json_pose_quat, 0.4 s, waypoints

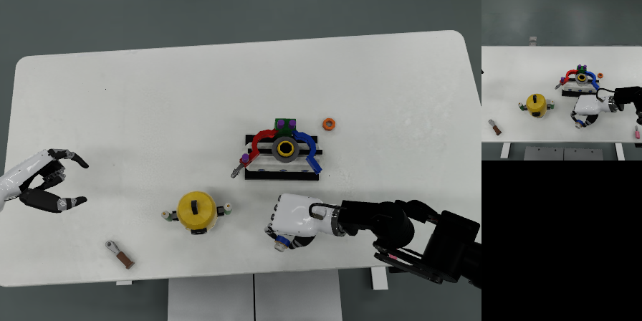R 264 -61 55, -51 26 -82, 49 87 -2, 29, tips -42 125 188, -45 173 205, -49 122 152, -69 128 142, -89 134 133. L 358 316 198, 2 -88 -47, 99 7 -8, 57, tips 37 85 198, 40 173 210, 44 111 155, 65 115 148, 87 119 142. Camera 158 27 959, 30 0 -95, 0 -100 0
{"right": {"position": [0.264, -0.061, 0.055], "rotation": [0.292, -0.247, -0.922, -0.065], "gripper": 0.029, "thumb": [-0.042, 0.125, 0.188], "index": [-0.045, 0.173, 0.205], "middle": [-0.049, 0.122, 0.152], "ring": [-0.069, 0.128, 0.142], "little": [-0.089, 0.134, 0.133]}, "left": {"position": [0.358, 0.316, 0.198], "rotation": [0.353, 0.570, 0.640, -0.375], "gripper": 0.057, "thumb": [0.037, 0.085, 0.198], "index": [0.040, 0.173, 0.210], "middle": [0.044, 0.111, 0.155], "ring": [0.065, 0.115, 0.148], "little": [0.087, 0.119, 0.142]}}

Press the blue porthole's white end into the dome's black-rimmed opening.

{"right": {"position": [0.262, -0.056, 0.055], "rotation": [0.319, -0.273, -0.905, -0.067], "gripper": 0.000, "middle": [-0.049, 0.122, 0.151]}, "left": {"position": [0.365, 0.295, 0.184], "rotation": [0.340, 0.564, 0.634, -0.405], "gripper": 0.063, "thumb": [0.037, 0.086, 0.198]}}
